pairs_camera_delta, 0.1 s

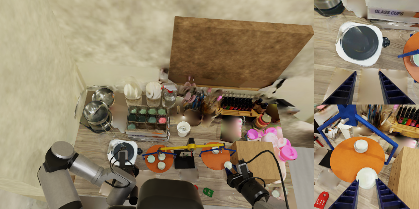R 348 301 1143, -31 -40 86, 93 -30 20, 32. L -150 302 1163, -6 -12 99, 100 -5 6, 46. Camera 1301, 2 -48 -88

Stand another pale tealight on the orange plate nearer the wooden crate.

R: position x=-10 y=-16 z=+9 rotation rx=+0.5 ry=-0.3 rz=-0.8 grip=-11 | L: position x=+0 y=+0 z=+0 grip=+1
